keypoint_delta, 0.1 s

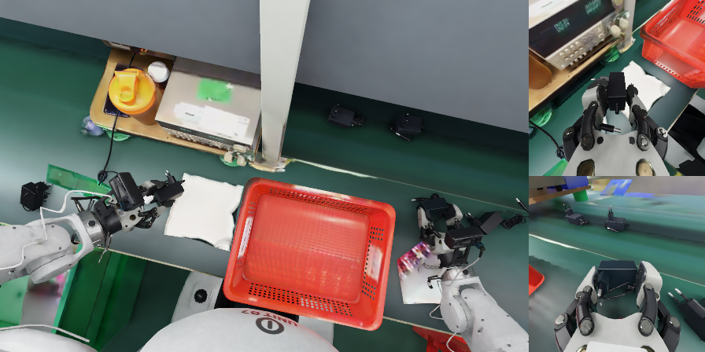R 427 859 75, -15 17 97, 99 0 15, 65. L -223 763 96, 74 47 48, 52 4 -85, 30. Camera 897, 0 98 18, 100 0 0

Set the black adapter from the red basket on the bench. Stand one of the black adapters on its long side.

R500501501471499496528498505 L438537453475481561488483517
